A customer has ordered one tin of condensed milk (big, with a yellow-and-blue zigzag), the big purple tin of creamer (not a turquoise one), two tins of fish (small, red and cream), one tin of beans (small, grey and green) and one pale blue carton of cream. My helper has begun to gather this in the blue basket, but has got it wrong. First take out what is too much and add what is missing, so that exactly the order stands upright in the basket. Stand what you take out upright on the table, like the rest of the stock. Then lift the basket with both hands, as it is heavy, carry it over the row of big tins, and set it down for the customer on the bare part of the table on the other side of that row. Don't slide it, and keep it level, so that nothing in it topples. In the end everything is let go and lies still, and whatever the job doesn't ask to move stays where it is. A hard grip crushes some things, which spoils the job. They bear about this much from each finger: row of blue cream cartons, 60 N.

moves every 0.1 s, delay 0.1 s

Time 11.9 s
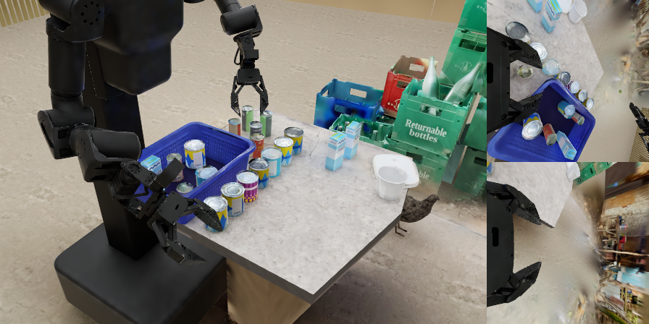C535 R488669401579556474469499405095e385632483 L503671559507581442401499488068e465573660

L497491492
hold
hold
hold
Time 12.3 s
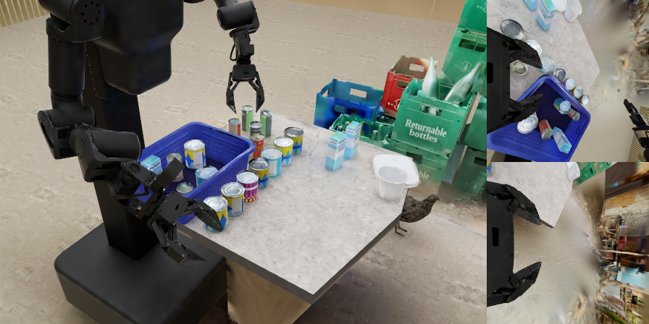C535 R488669401579556474469499405095e385632483 L501667556507581441401500488068e465574660

Le500501500
L501502498499498499500e499503500
L502504495498496499500e498507499
L500506491497495500500e498511498
L501507488497494500500e498515497
L500509485496493500500e497518496
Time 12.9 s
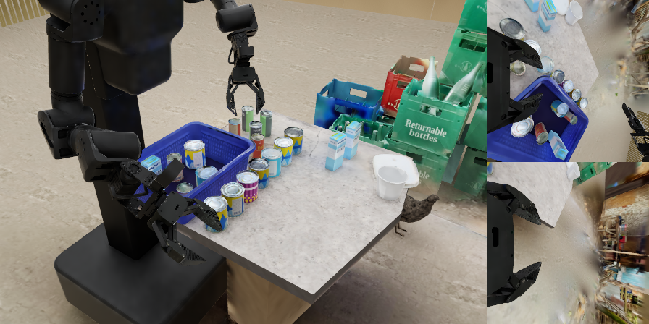C535 R488669401579556474469499405095e385632483 L502669553511579440402501482068e464577660

L500511483495492500500e497520495
L498512480494491501500e497521494
L496513478495490501500e498524492
L493513476495490501500e499526490
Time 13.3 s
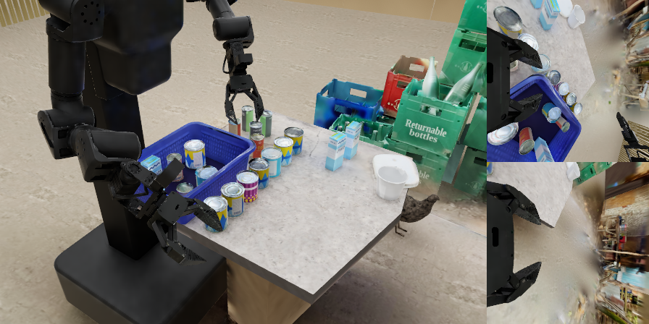C535 R488669401579556474469499405095e385632483 L502673547519575437405499470068e463584658

L489513474495491501500e499526489
L487513473495492502500e501527487
L484513471496492502500e502527486
L482513471496493501500e504527484
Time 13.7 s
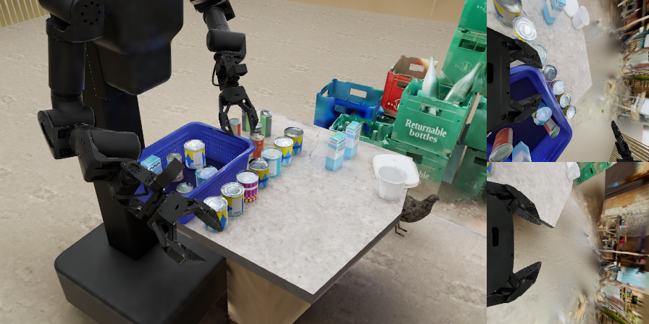C535 R488669401579556474469499405095e385632483 L498679537528572436410496457068e463595653

L477511471497494502500e505526483
L475511473498495502500e507525483
L473509473498496501500e508524482
L472509477e509522482
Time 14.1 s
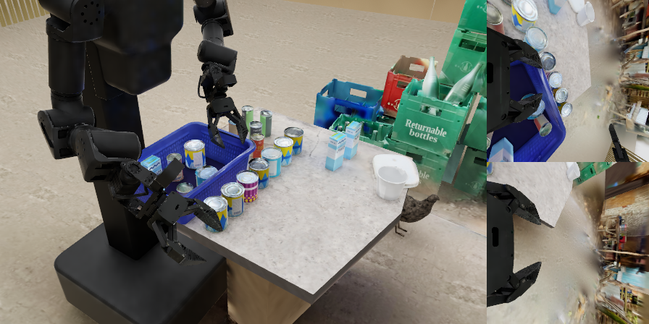C535 R488669401579556474469499405095e385632483 L490683527533570437414494449068e465605647

L471508479500499500500e510520482
L473507483501499500500e511518481
L472506485501500500500e511516482
L475505489501500499500e511514483
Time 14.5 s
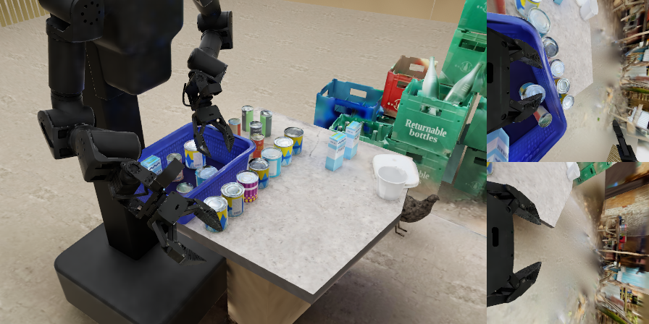C535 R488669401579556474469499405095e385632483 L480687520535571439416495446068e469612640

L477505492501501499500e510512485
L480505494502501498500e509510486
L484504496e508508488
L486502497501502499500e507506491
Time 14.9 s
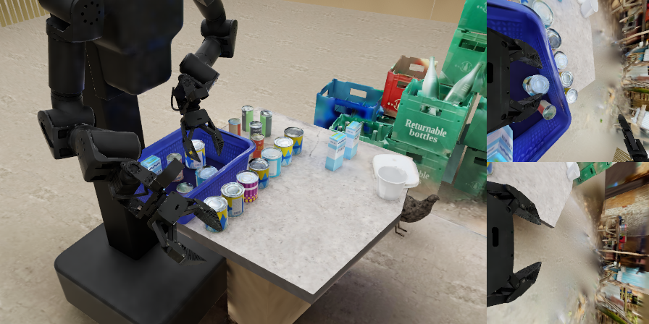C535 R488669401579556474469499405095e385632483 L472689518537572441416498446068e473616634

L491502499e505504494
L494501499e503503496
L497501499e501502497
hold
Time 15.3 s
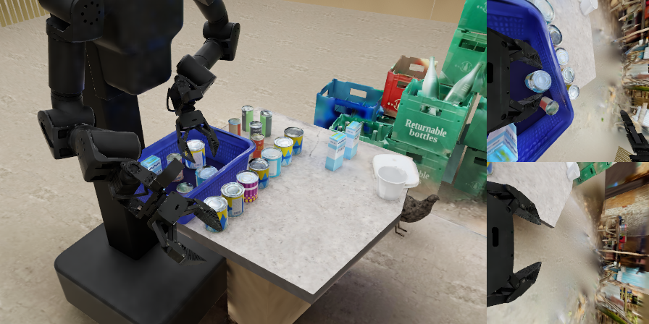C535 R488669401579556474469499405095e385632483 L468690517536572441415500447068e475617632

hold
hold
hold
L503509495500500499520
L507518489500500499520
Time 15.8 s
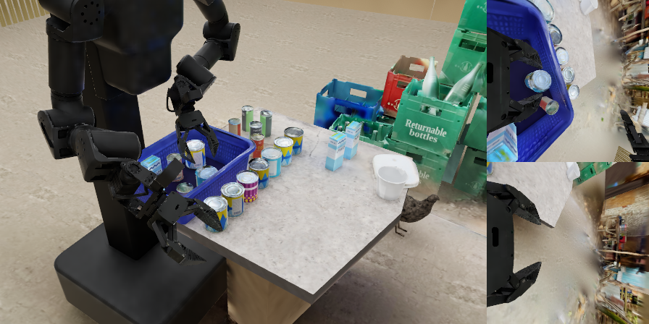C535 R488669401579556474469499405095e385632483 L468690517537572441415500447069e475618632

L508523488500500500516
L508524489500500500507
L507523492
L505520495
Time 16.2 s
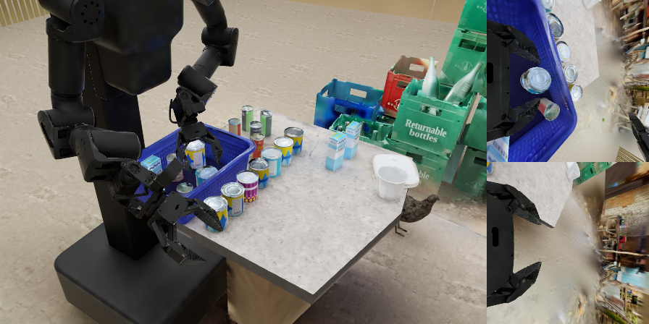C535 R488669401579556474469499405095e385632483 L470699513536572441415500447088e473621627

L504516496
L502509498
L502507498
L501508499
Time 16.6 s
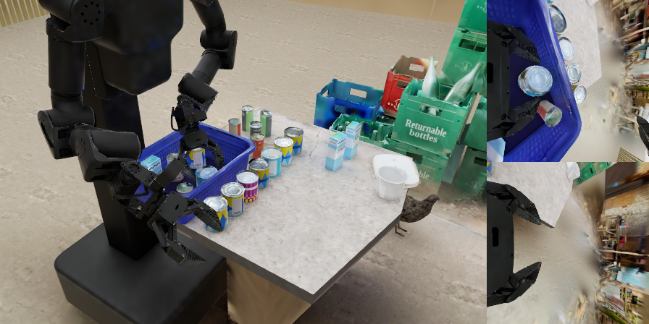C535 R488669401579556474469499405095e385632483 L471705512537572441415500447088e472623625

L501508499
L500507499
L500506499
L500506499
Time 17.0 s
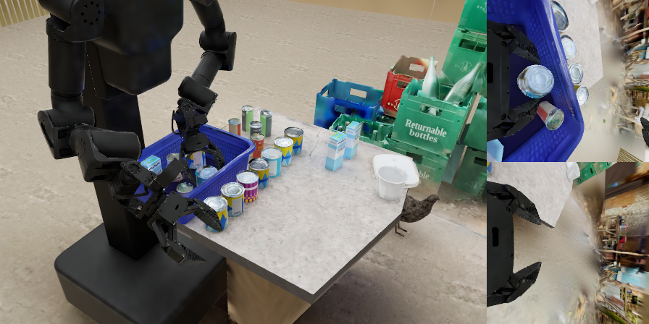C535 R488669401579556474469499405095e385632483 L472708511537572441415500447088e472624624

L500505499
L500505499
L500503499
hold
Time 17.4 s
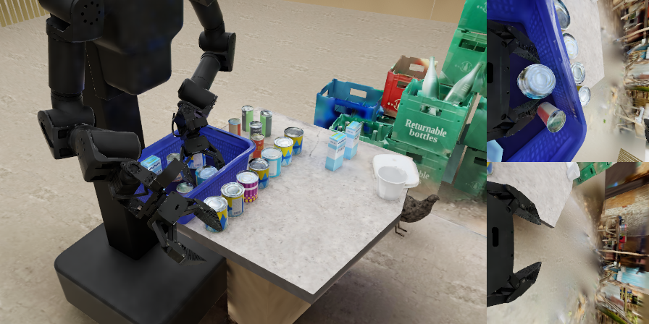C535 R488669401579556474469499405095e385632483 L472710511537572441415500447088e471624623

hold
hold
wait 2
L500499500500500500460
L500499500500500500460
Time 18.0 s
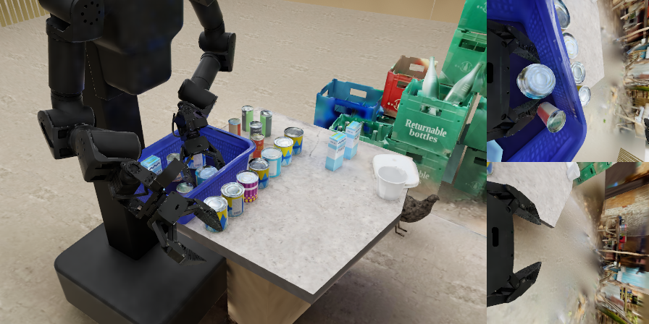C535 R488669401579556474469499405095e385632483 L472710511537572441415500447086e471624623

L500500500500500500460
L500500500500500500460
L500500500500500500460
L500500500500500500460
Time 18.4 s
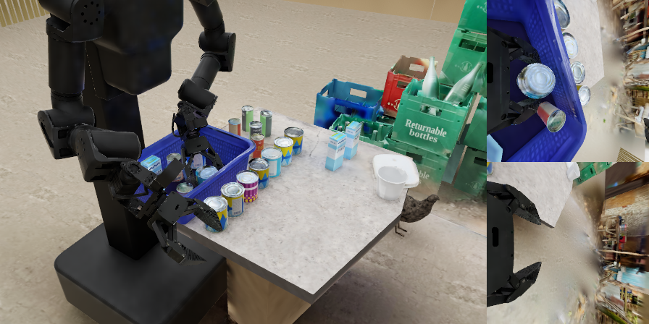C535 R488669401579556474469499405095e385632483 L472710511537572441415500447072e471624623

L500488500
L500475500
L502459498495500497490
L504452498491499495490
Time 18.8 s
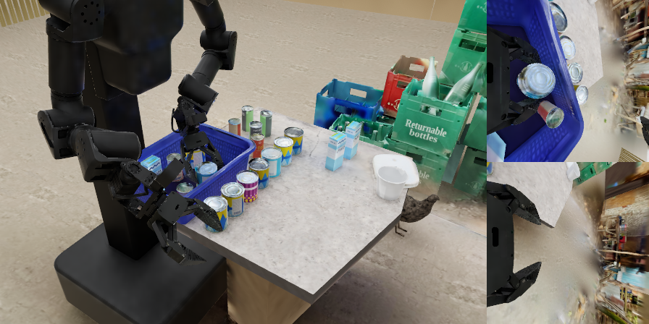C535 R488669401579556474469499405095e385632483 L472704511537571440415500448072e473623625

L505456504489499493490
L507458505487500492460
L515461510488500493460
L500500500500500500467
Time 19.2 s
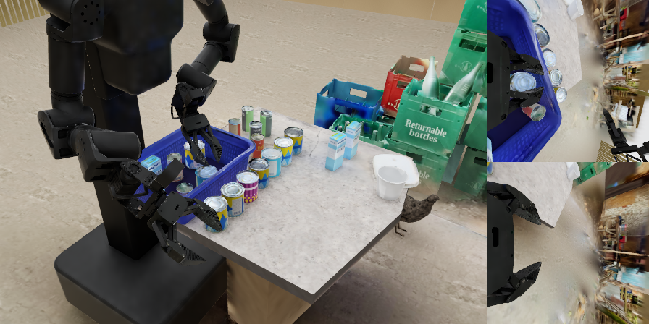C535 R488669401579556474469499405095e385632483 L476685511545555430416501446027e475618632

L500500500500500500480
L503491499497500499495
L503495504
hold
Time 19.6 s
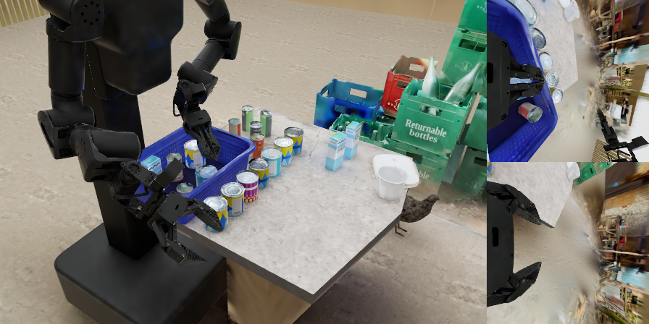C535 R488669401579556474469499405095e385632483 L477683512546553428415500447000e476616634

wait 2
L500500500500500500540
L500500500500500500540
L500500500500500500540
L500500500500500500540
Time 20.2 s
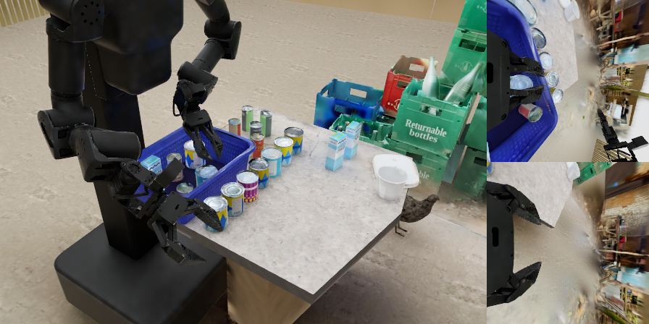C535 R488669401579556474469499405095e385632483 L477683512545553428415500447030e476616634

L500500500500500500540
L500500500500500500540
L500500500500500500531
L500500500500500500518
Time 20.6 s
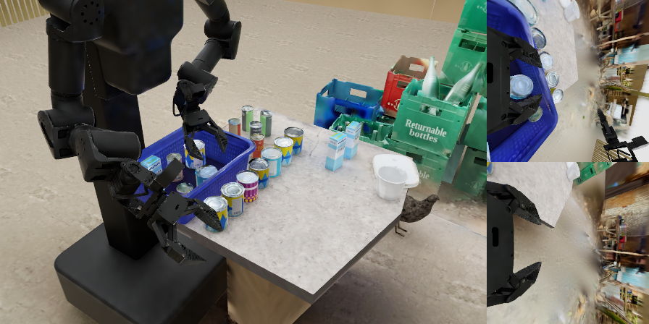C535 R488669401579556474469499405095e385632483 L477683512545553428415500447077e476616634

L500500500500500500509
hold
hold
hold
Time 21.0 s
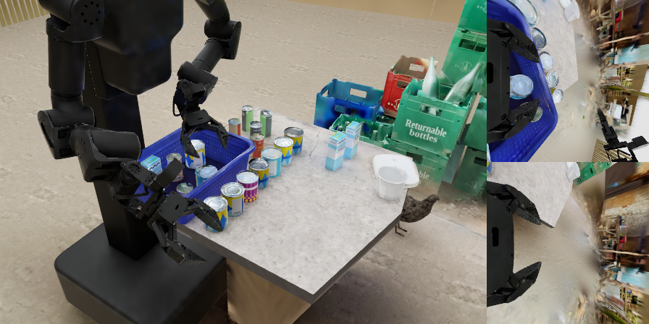C535 R488669401579556474469499405095e385632483 L477683512545553428415500447091e476616633

hold
L495509500506500504500
L490517501511500507500
L492516497511500507500
L494517497511500507500
L498518497507500504500
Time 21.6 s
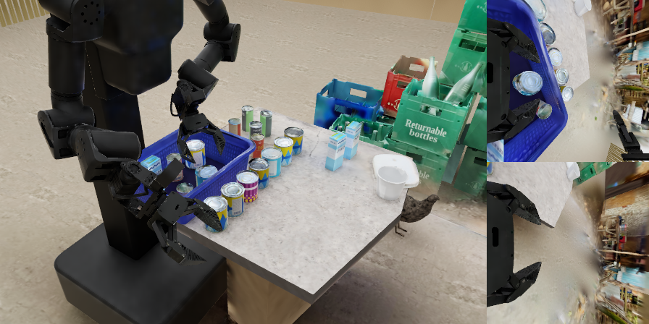C535 R488669401579556474469499405095e385632483 L473690513539568437415500447091e475618631

L499519497503500502500
L498524500
L499523499
L499521500
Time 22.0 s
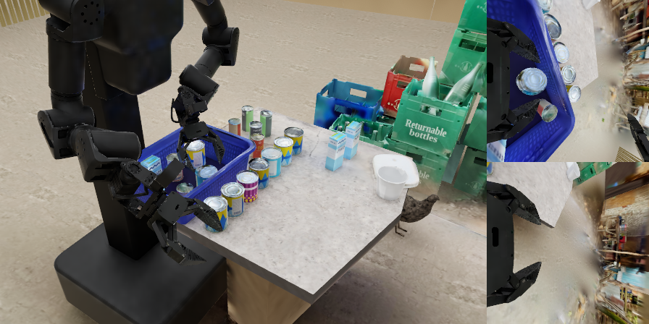C535 R488669401579556474469499405095e385632483 L472698512536572441415499447091e474621627

L499518500
L499515500
L499509500
L499507500
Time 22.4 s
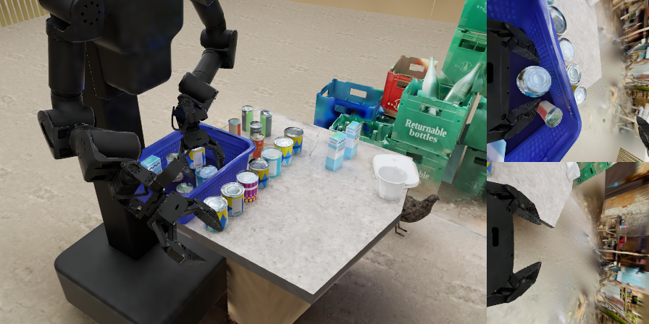C535 R488669401579556474469499405095e385632483 L472705512536572441415500447091e472623626

L499507499
L499508499
L499507499
L499506500
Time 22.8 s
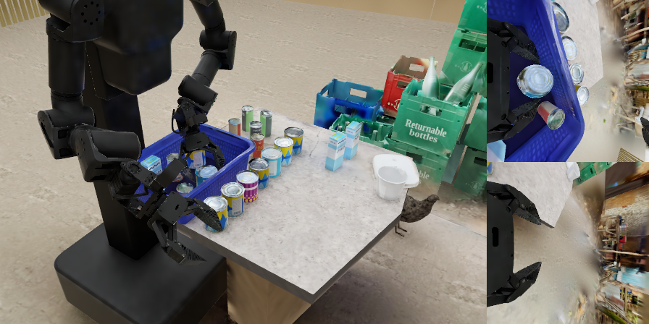C535 R488669401579556474469499405095e385632483 L472708512536572441415500447091e472623625

L500506500
L499506499
L499504499
hold
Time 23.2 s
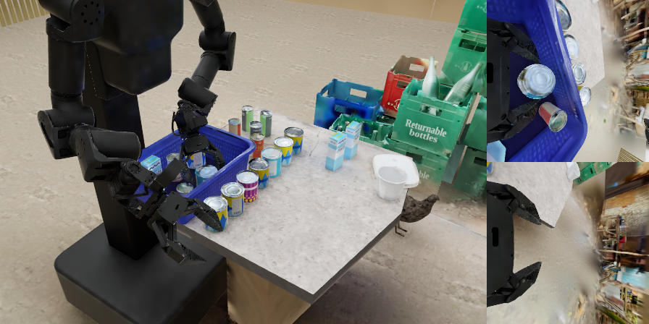C535 R488669401579556474469499405095e385632483 L472710512536572441415500447091e471624624

hold
hold
hold
L500500499500500499460
L500500499500500500460
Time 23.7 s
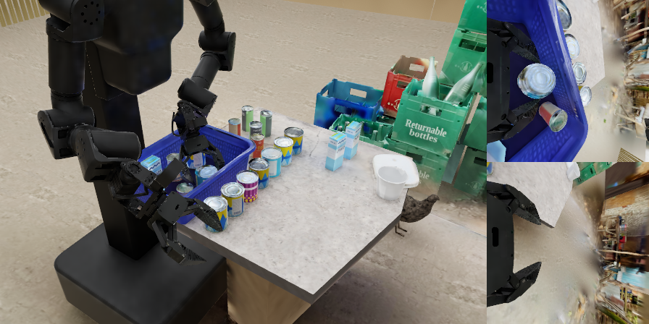C535 R488669401579556474469499405095e385632483 L471710512536572441415500447089e471624624

L500500500500500500460
L501500501500500500460
L500500501500500500460
L500500501500500500460
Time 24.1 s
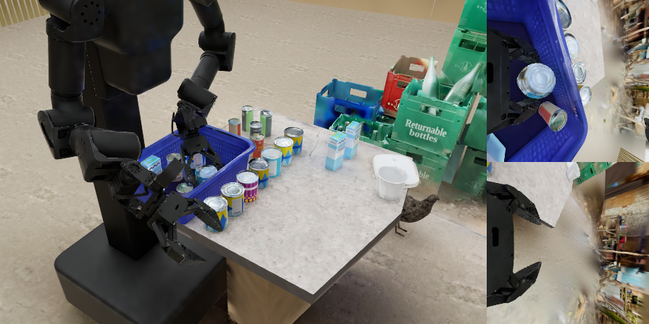C535 R488669401579556474469499405095e385632483 L471710512536572441415500447072e471624624

L500500500500500500460
L500487500
L500474500
L501458497494500497490
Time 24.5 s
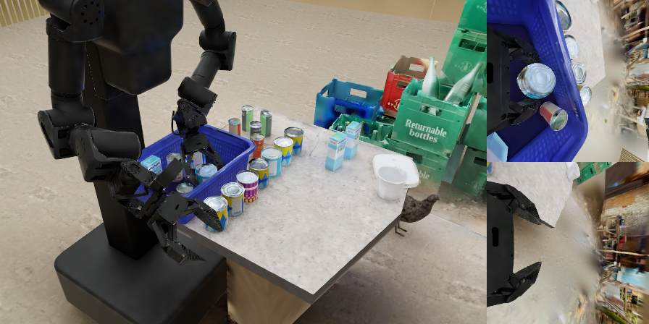C535 R488669401579556474469499405095e385632483 L471708513536573442415500448072e472623625

L502450496490499495490
L502451500487499493490
L503453500485500492490
L511457505486500492490
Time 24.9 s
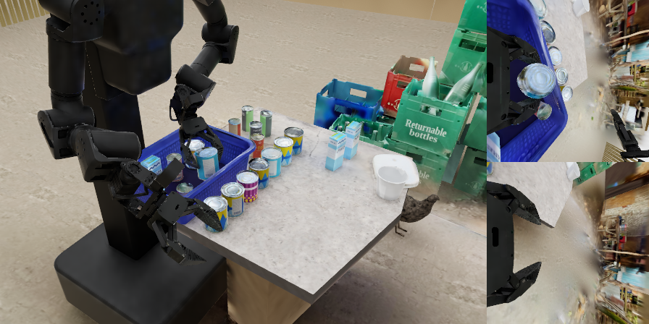C535 R488669401579556474469499405095e385632483 L473689512543559432415501447072e474618631

L519457508487499493490
L514473505493499496490
L504490501
L500496498
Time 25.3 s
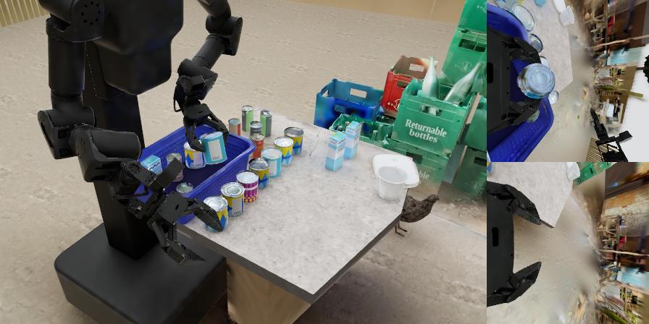C535 R488669401579556474469499405095e385632483 L478677515548547426416501446072e477613637

L501497498
L501497498
L501497498
L501497498
L501498499
hold
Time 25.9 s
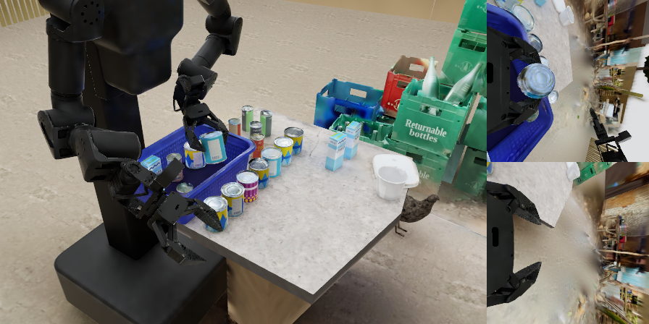C535 R488669401579556474469499405095e385632483 L478676514548547426416500446072e477612637

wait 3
L511492504499499499490
L523485508498499498490
L532486512498498498490
L533490512
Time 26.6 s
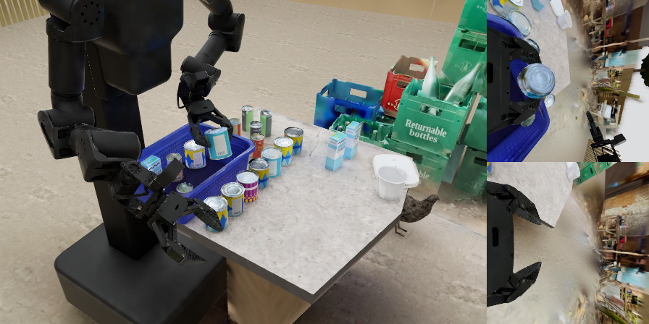C535 R488669401579556474469499405095e385632483 L484673517550545425417500445072e480609639

L534494512500498500490
L535496511500497499490
L535498511500497499490
L535500512500497499490
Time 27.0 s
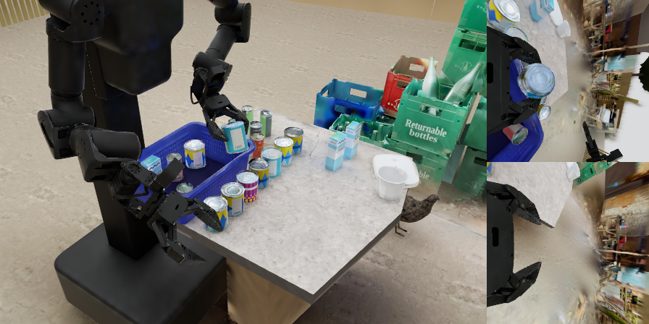C535 R488669401579556474469499405095e385632483 L497670521552544427419499442072e486603642

L537501513500497499490
L536501513500497499490
L536500513501497499490
L536500513501497499490
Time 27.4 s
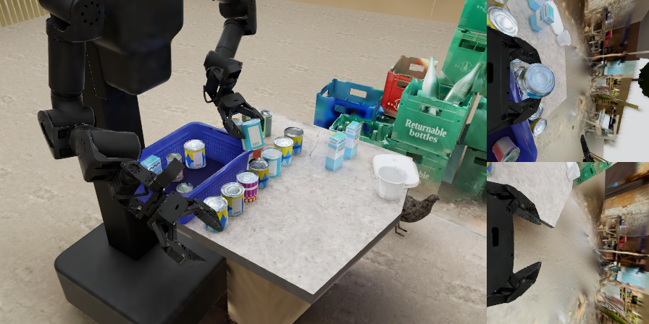C535 R488669401579556474469499405095e385632483 L510671526556544430422499438072e490597644

L537499512500497499490
L537500513500497499490
L536501513501497499490
L536501513501497499490
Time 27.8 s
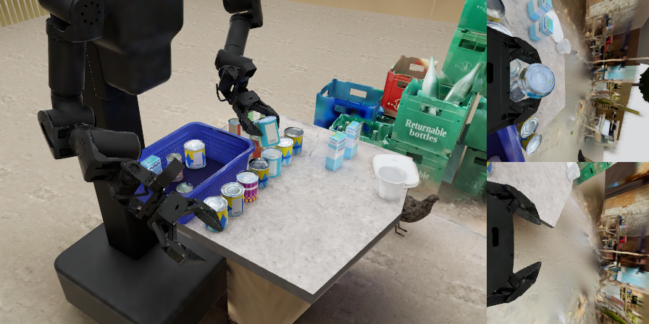C535 R488669401579556474469499405095e385632483 L524671531559544432425499434072e494592645

L537502512500497499490
L537505513500497499490
L536508513501497499490
L536509513502498499490
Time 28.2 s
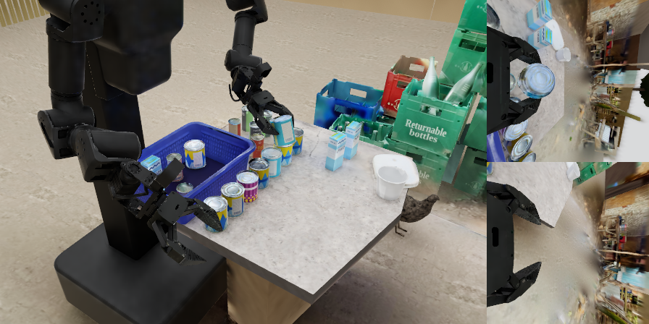C535 R488669401579556474469499405095e385632483 L537673536561545435428499431072e496590645

L535512512502498500490
L535514512503497501490
L532519511505498503490
L529521509505498505490
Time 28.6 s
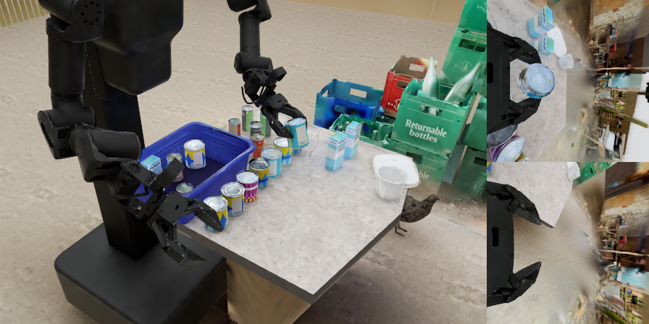C535 R488669401579556474469499405095e385632483 L549679541562549439430500429072e497590643

L527524508507498506490
L524526507508499507490
L521527505508499508490
L519528504508499508490
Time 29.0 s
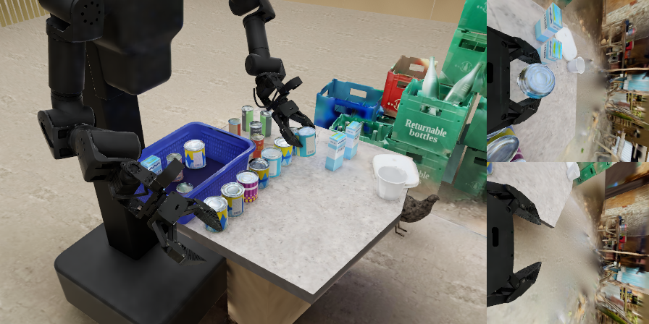C535 R488669401579556474469499405095e385632483 L557691545557562446431500428072e499593641

L512515501505500504490
L510513500503500502490
L507519501503500503490
L506521502503499503490
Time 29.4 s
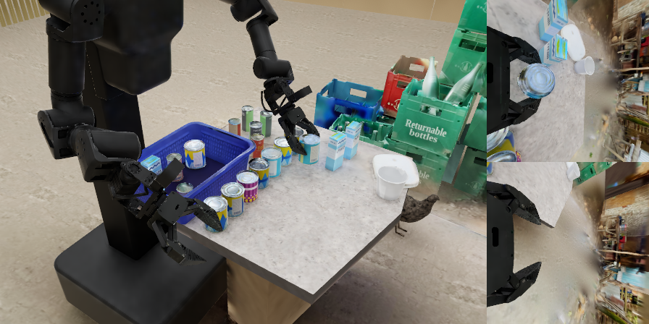C535 R488669401579556474469499405095e385632483 L560699545552569450431500428072e500596637

L505512502
L504510501
L503511502
L502511502
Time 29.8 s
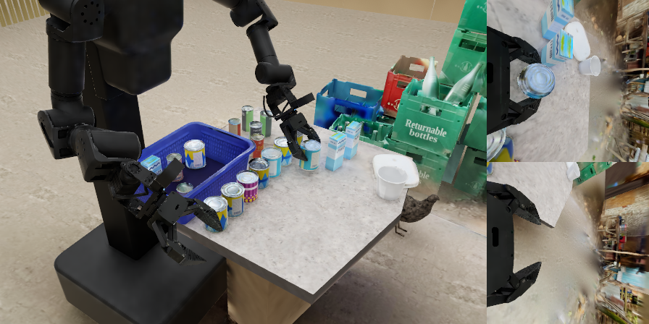C535 R488669401579556474469499405095e385632483 L562705546551571452432500427072e500600635

L502509501
L502507501
L502506501
L503505501
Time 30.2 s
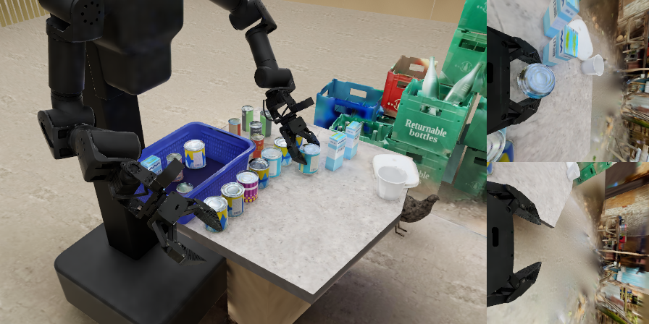C535 R488669401579556474469499405095e385632483 L561709546551571452432500427072e499603633

L502505501501500500490
L502505501
L502504501
L502502501
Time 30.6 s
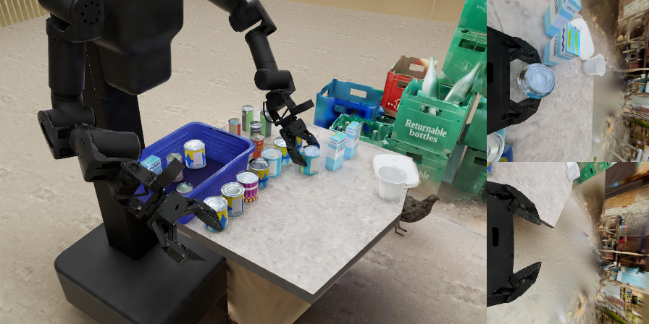C535 R488669401579556474469499405095e385632483 L562710546551572452432500427072e499604632

L501502502
L501502503
L501502503
L500502503
L500501502
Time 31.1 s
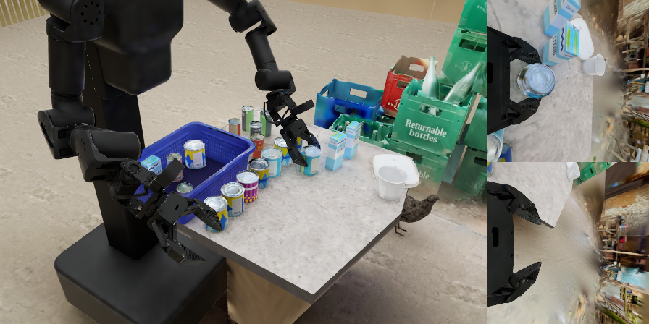C535 R488669401579556474469499405095e385632483 L562710545551571452432500427072e499604632

L500501502
L500501502
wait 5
L500501501500500501523
L500501500500500501523
L500500500500500500521
L500498498500500500512
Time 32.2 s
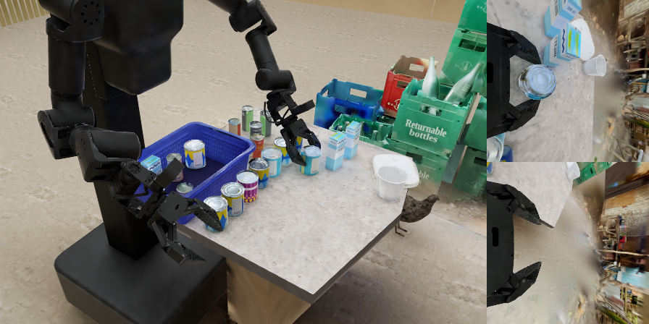C535 R488669401579556474469499405095e385632483 L562711546551572453432500427086e499604632

L499499498
hold
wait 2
L500486499500501500500
L500472500
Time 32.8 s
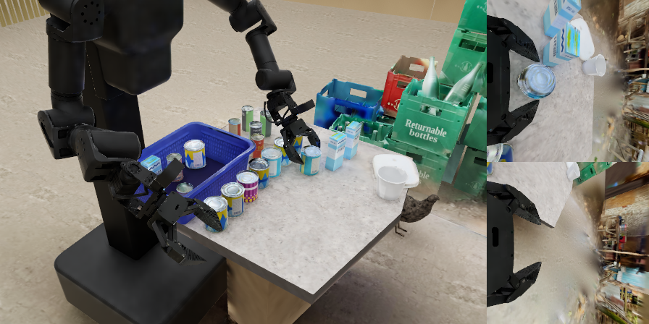C535 R488669401579556474469499405095e385632483 L562710546550572453432500427095e500603632

L501464500500502499500
L499465498500503499500
L491470494501509499500
L484474489502513499500
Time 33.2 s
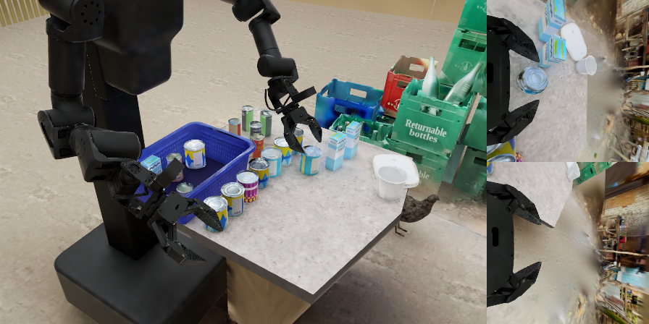C535 R488669401579556474469499405095e385632483 L561697545549572451428501430095e502595637

L482482487503516499500
L482488486503518499500
L483493488504518499500
L484495489503518498500
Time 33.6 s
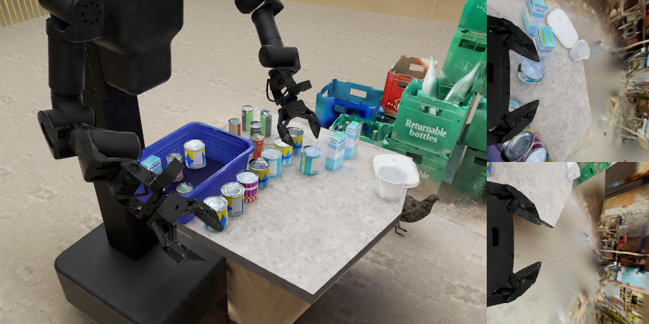C535 R488669401579556474469499405095e385632483 L554691540537574444414504449095e505588639

L486497489503518498500
L486499491504518499500
L487498490503518499500
L487498489503518499500
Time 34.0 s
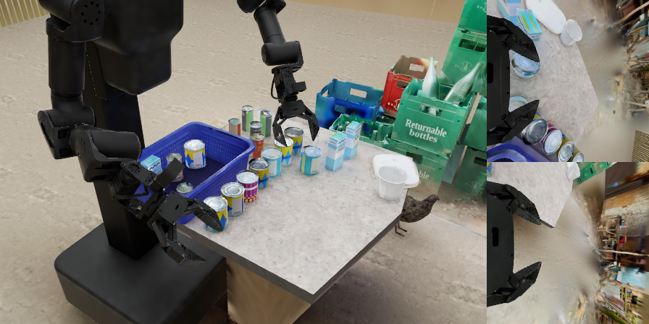C535 R488669401579556474469499405095e385632483 L547690536523576440404508474095e506587638

L487500490503517499500
L488499490503517499500
L488500491503518499500
L489500491503518498500
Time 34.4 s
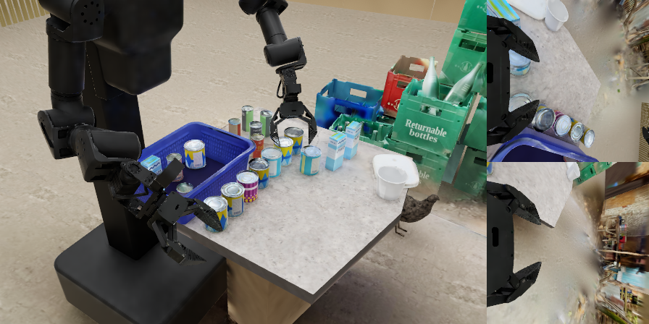C535 R488669401579556474469499405095e385632483 L541690533508579439400509500095e508588636

L489500491503517498500
L488499490503517499500
L488499490503518499500
L489499490503518499500
